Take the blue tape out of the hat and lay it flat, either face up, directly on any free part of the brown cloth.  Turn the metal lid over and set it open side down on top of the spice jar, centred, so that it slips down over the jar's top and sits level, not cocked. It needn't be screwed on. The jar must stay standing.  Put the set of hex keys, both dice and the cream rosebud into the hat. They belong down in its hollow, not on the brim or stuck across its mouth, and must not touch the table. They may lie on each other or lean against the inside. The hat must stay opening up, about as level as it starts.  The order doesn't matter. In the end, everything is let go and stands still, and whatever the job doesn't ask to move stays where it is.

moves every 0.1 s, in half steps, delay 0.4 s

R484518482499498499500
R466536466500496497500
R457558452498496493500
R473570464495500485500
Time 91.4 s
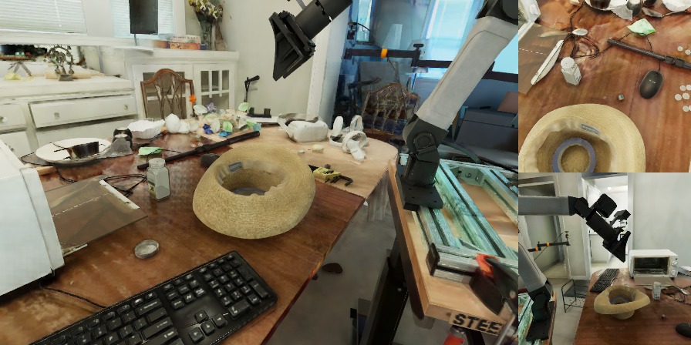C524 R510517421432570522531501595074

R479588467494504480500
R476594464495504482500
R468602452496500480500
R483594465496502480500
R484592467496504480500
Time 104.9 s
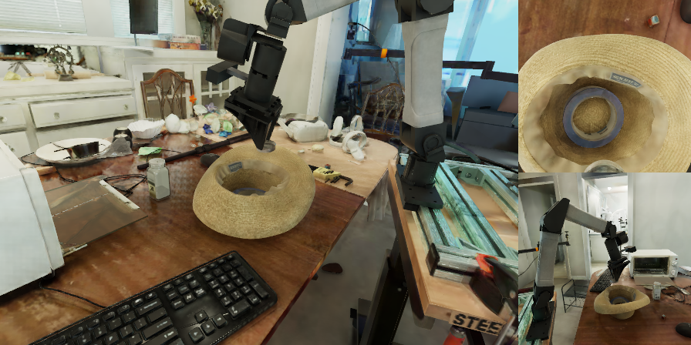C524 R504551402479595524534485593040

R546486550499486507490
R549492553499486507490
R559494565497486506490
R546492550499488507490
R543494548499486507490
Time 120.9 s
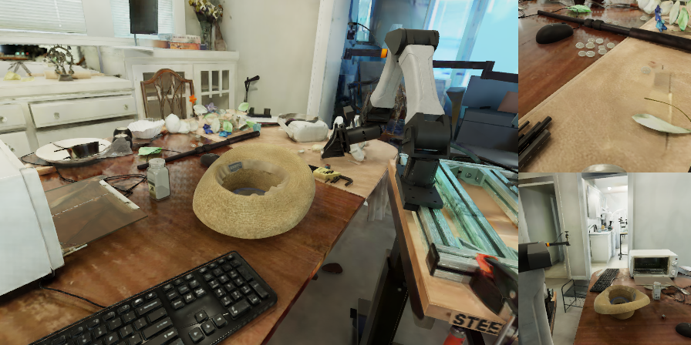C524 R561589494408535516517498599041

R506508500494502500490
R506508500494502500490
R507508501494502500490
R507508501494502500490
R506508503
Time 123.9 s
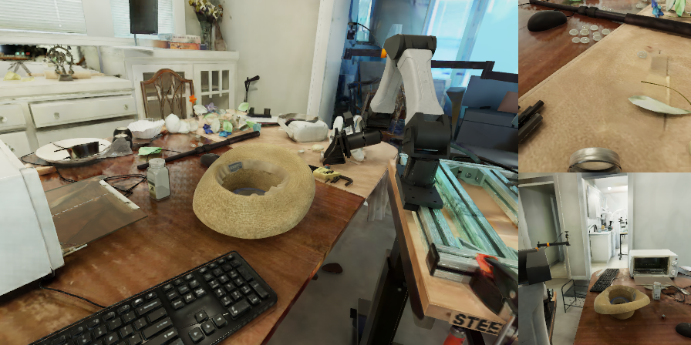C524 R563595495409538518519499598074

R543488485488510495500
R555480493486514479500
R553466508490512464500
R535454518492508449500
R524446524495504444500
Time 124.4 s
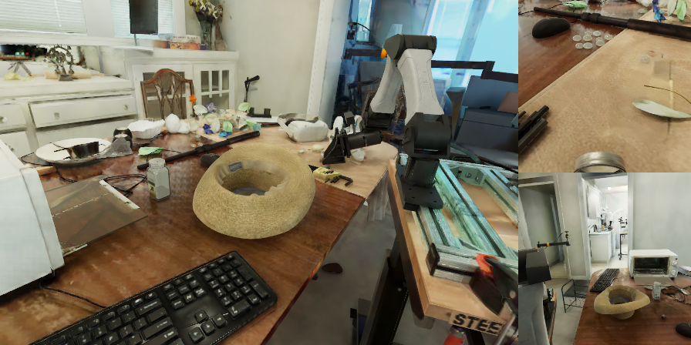C524 R563594493408536517519504598074

R508442532496502442500
R501438534498502441500
R501440534496502439500
R500442533496502439500
R501446534499502439500
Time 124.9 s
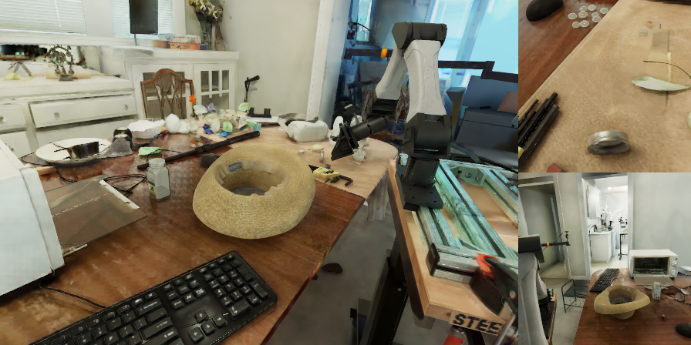C524 R568588491418556514524512596074

R501446531502504439500
R503448530503502440500
R501450528503502440500
R500458527505502442500
R498472523503502440500
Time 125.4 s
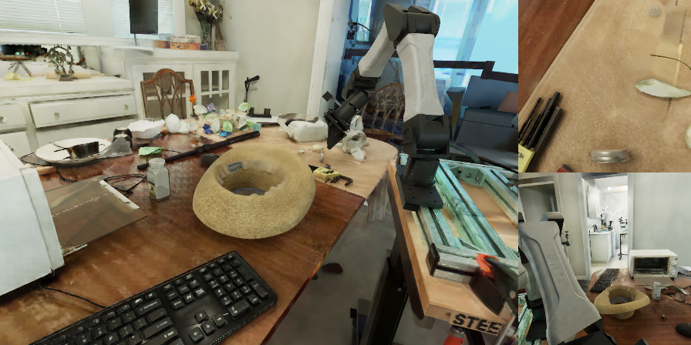C524 R564580492442582503522512597074

R499492513499502439500
R500504508497500438500
R502510507499500439500
R500510511502500442500
R502518513503502440500
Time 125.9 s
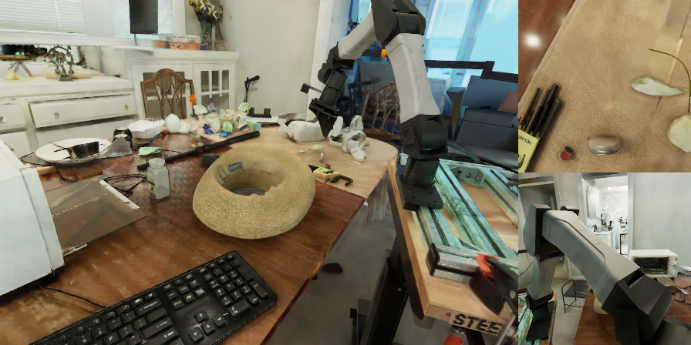C524 R560570495473596499520506598074

R503528511503502440500
R508534512505502450500
R510534512507504463500
R513524512506504473500
R510516512506504479500
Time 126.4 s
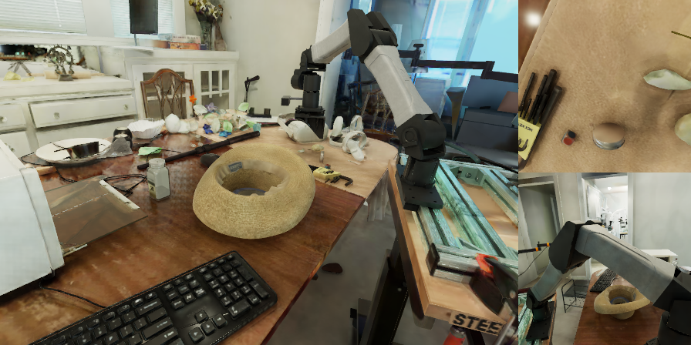C524 R557572494509599493516506599074

R507516510506504481500
R503518506505502483500
R502520504502502483500
R502520504501502484500
R500516506502502489500
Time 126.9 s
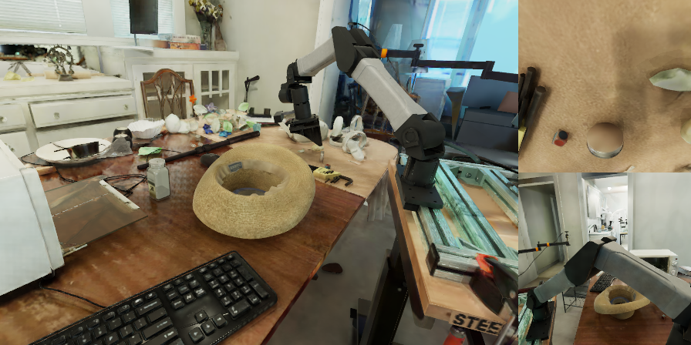C524 R558578494528596493517503599074

R502510504504502493500
R499504504505502494500
R499502504504500496500
R499502504504500496500
R499502504
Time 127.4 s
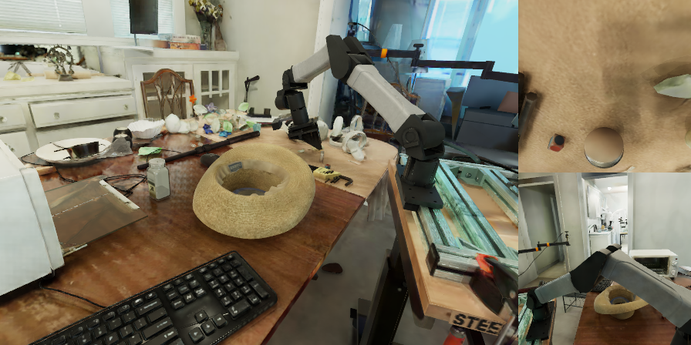C524 R558581494535593492517503599074

R497504503
R497504503
R499504501
hold
hold
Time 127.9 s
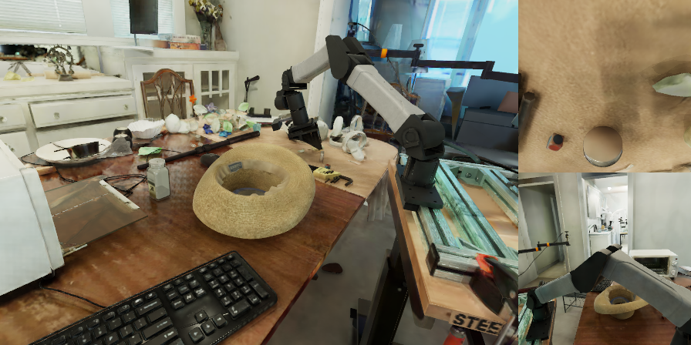C524 R558581494536593493517501599074

hold
R503516500
R506532497
R510542493
R518546481494500497500
R520542478491500495500
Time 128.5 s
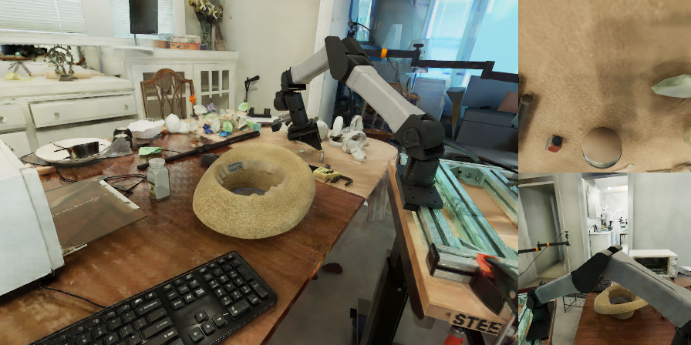C524 R558581495537593493517500599074

R519530479491500495500
R518526484493500496500
R519524485494500497500
R521526484494500497500
R522526482493500496500
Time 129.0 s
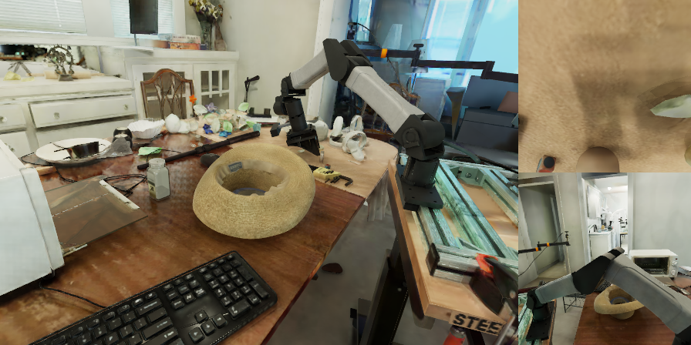C524 R558587495536593496517498599074

R521526484493500496500
R521522486494500497500
R522518485493500496500
R521514484493500496500
R521512486493500496500
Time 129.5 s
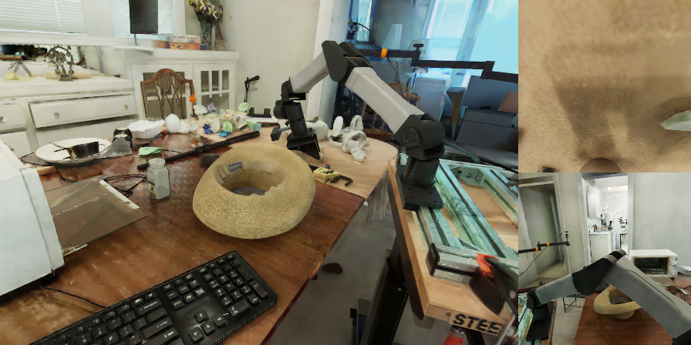C524 R558590495536593496517498599074

R519512485491500498500
R518510487491500498500
R515508489494500497500
R510506493
R504502496
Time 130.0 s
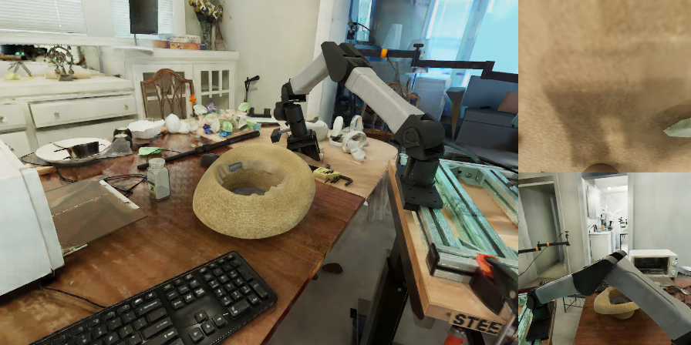C524 R558592495536593496517497599074

hold
hold
hold
hold
hold
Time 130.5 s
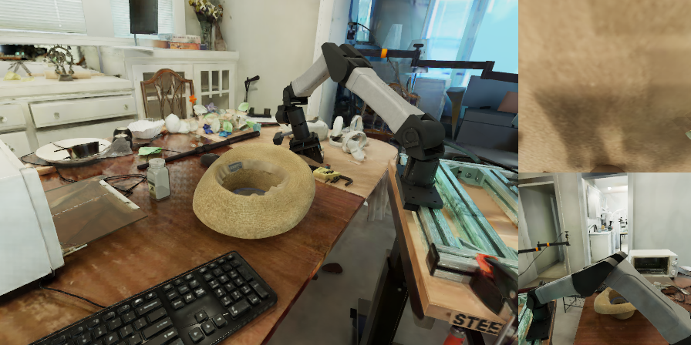C524 R561593493538592493517500598074

hold
R499498501501500501460
R499498501501500501460
R500498500500500500460
R500496500500500500460
R499496501500500500460
R499496501500500500460
